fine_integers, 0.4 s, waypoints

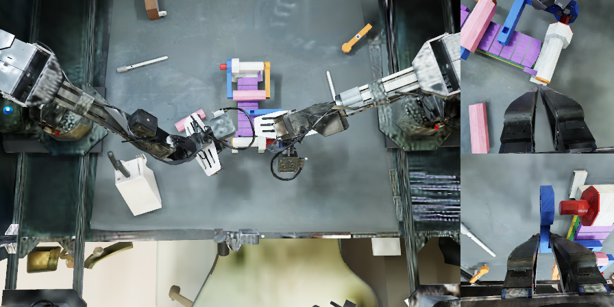R -29 -100 66, 26 -1 -97, -1 100 -1, 11. L -82 46 67, 20 -59 -79, -91 -40 6, 0. Camera -291 28 1039, 18 1 -98, -1 -100 -1
-2864,-9972,6598,-152,28795,-145,1149,-8177,4621,6656,22215,-14202,7181,0

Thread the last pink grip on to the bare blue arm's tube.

-2893,-9480,6940,-188,28844,-15,0,-8180,4586,6703,22187,-14185,7295,0
